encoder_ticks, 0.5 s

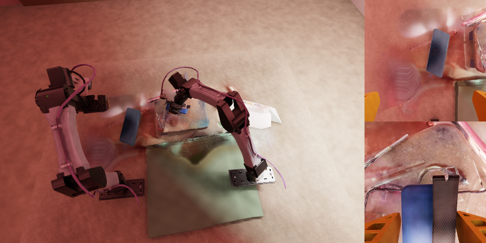R joints 37 133 108 -44 -14 -32, 406 39 42, 14 41 -90, 95 -32 1, 53. L joints 13 78 98 -83 5 11, 280 359 301, 46 1 -89, 2 -100 0, 93. Camera -161 27 948, 46 -3 -89, -9 -100 -2
2463,3564,3280,1552,1889,1683,53,2198,2938,3165,1105,2110,2169,93

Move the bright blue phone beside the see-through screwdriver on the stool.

2488,3662,3447,1432,1844,1546,35,2198,2938,3165,1105,2110,2169,93
